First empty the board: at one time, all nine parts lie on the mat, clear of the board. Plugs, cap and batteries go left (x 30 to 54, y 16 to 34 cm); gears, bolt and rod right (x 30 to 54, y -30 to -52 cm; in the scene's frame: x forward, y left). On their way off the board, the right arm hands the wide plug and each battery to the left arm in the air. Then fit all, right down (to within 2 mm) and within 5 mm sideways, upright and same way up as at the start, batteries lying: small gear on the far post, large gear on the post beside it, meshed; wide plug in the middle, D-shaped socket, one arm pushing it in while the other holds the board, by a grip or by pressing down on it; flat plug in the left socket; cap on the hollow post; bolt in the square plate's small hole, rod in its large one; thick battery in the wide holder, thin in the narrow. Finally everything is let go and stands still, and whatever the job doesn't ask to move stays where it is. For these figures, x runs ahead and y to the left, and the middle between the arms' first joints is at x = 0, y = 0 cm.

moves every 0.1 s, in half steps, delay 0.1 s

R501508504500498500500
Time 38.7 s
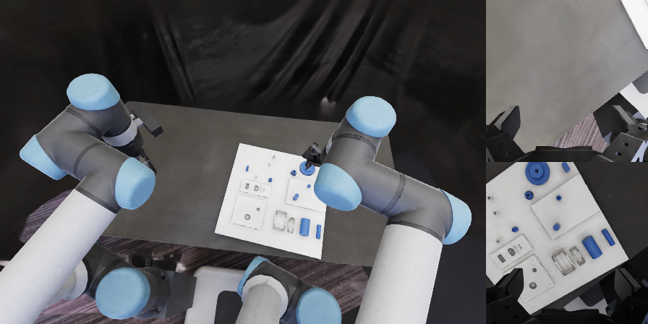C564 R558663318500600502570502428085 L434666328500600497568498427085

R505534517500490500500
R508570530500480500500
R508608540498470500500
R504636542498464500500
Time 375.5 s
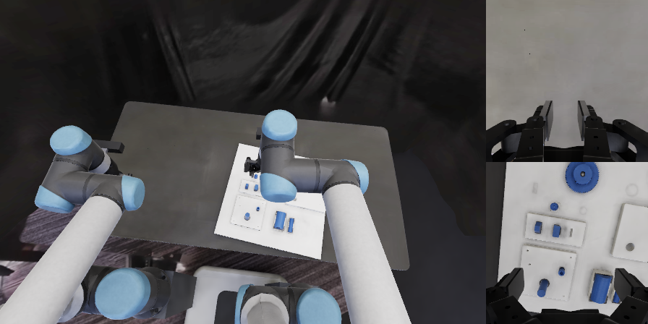C564 R526689334500600501600500491084 L403706328501600500600499491025

R558412536498524500500
R528462516498512500500
R507494504
R502504500
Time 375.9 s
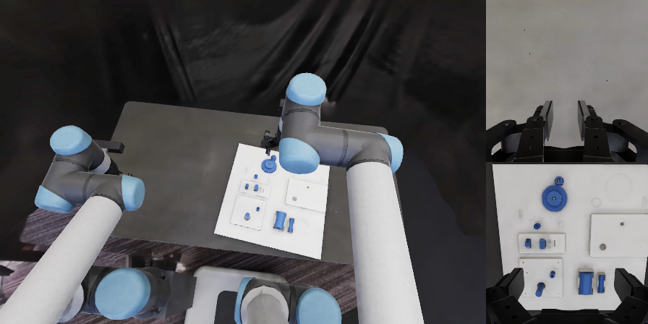C564 R535673340500600500597500477084 L403706328501600500600499491025

R502504500
R502504500
R502504500
hold
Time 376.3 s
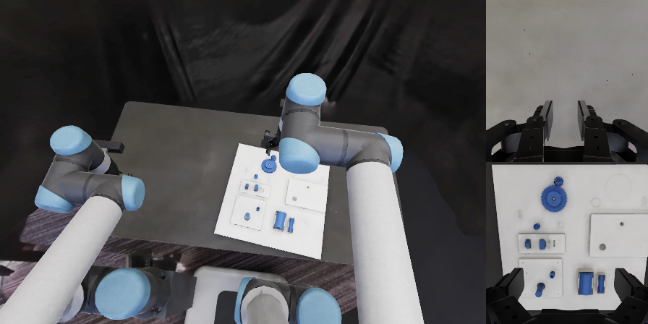C564 R535674340500600500597500477084 L403706328501600500600499491025

hold
hold
hold
hold
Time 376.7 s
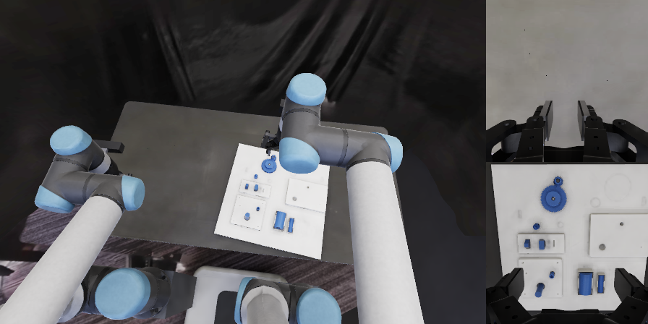C564 R536674340500600500597500477084 L403706328501600500600499491025

hold
hold
hold
hold
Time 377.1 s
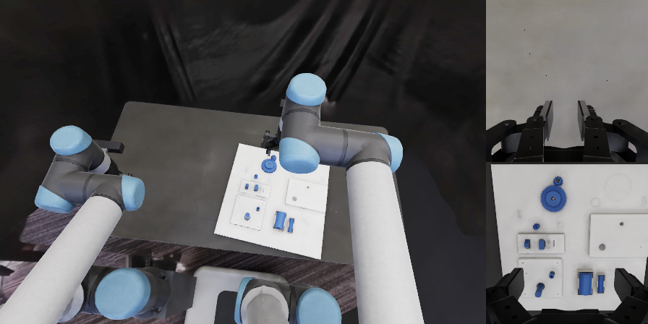C564 R536674340500600500597500477084 L403706328501600500600499491025

done
